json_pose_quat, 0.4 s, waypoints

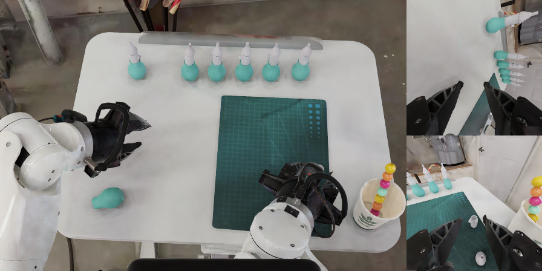R 378 -174 58, 74 -40 -54, -49 -87 -3, 41. L 442 148 62, 51 -51 -70, 53 -45 72, 47. Camera 0 0 855, 49 4 -87, 3 -100 -2
{"right": {"position": [0.378, -0.174, 0.058], "rotation": [0.110, 0.847, -0.229, 0.467], "gripper": 0.041}, "left": {"position": [0.442, 0.148, 0.062], "rotation": [0.365, 0.841, 0.374, 0.139], "gripper": 0.047}}

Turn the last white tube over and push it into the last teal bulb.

{"right": {"position": [0.377, -0.174, 0.057], "rotation": [0.111, 0.848, -0.229, 0.465], "gripper": 0.042}, "left": {"position": [0.379, 0.191, 0.071], "rotation": [0.371, 0.715, 0.588, -0.077]}}
